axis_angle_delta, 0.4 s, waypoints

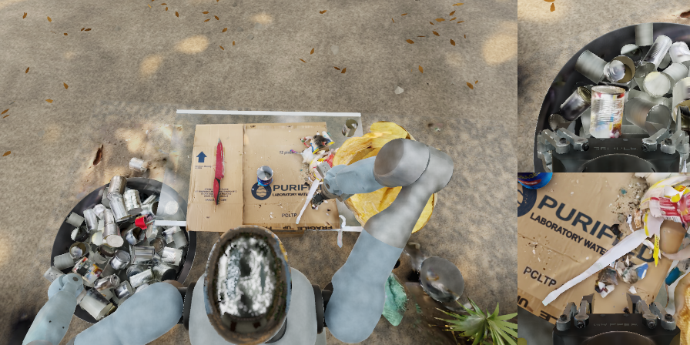R 413 -242 519, 11 6 -99, 49 -87 1, 46. L 132 745 387, 28 40 -87, 83 -56 1, 97. Camera -26 -28 1692, 43 3 -90, 2 -100 -2

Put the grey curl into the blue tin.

right position: 0.0 0.1 0.0; rotation: 0.97 -0.11 0.20 0.8; gripper: 4.5
left position: -0.3 0.4 1.6; rotation: 0.80 0.39 -0.45 1.2; gripper: 9.8
